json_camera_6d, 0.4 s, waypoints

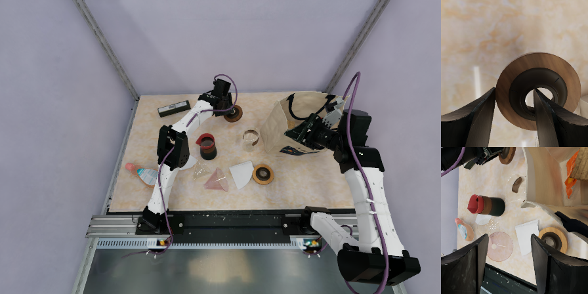R 264 -45 682, -45 -41 79, 76 30 58, 52. L 33 -183 974, 24 -19 95, 95 -13 -27, 45. Camera 854, -3 -50 -87
{"right": {"position": [0.264, -0.045, 0.682], "rotation": [0.475, -0.862, -0.178, 0.758, 0.297, 0.581], "gripper": 0.052}, "left": {"position": [0.033, -0.183, 0.974], "rotation": [-0.176, -0.974, -0.146, 0.954, -0.132, -0.268], "gripper": 0.045}}

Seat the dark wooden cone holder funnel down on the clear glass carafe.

{"right": {"position": [0.264, -0.045, 0.682], "rotation": [0.475, -0.862, -0.178, 0.758, 0.297, 0.581], "gripper": 0.052}, "left": {"position": [0.035, -0.211, 0.936], "rotation": [-0.220, -0.947, -0.232, 0.933, -0.135, -0.333], "gripper": 0.000}}
